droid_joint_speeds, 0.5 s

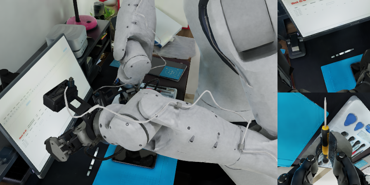R joints 22 -117 -48 -84 67 47 32, 283 60 66, 14 -19 -97, 58 -78 24, 11. L joints 110 -79 -122 -134 51 -30 -61, 353 341 213, 78 -23 -58, -29 -96 -2, 120. Camera 84 735 705, 18 -75 -63, -97 -23 0

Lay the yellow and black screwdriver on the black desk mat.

[-0.41, -0.01, 0.19, 0.48, -1.29, -0.27, 0.78, 1.00, 0.00, 0.00, 0.00, 0.00, 0.00, 0.00, 0.00, 0.00]
